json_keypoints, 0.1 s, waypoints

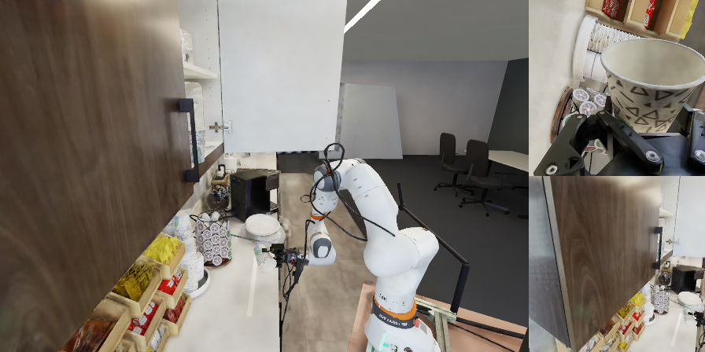R 557 -136 151, 85 53 2, -15 20 97, 73. Camera 38 789 879, 46 -84 -29, -88 -48 0
{"arm": {"points": [455.5, -198.8, 147.9, 564.6, -145.0, 106.0, 550.3, -126.1, 195.6]}}

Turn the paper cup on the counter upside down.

{"arm": {"points": [485.4, -253.7, 109.9, 605.6, -213.0, 88.8, 568.5, -170.9, 162.6]}}
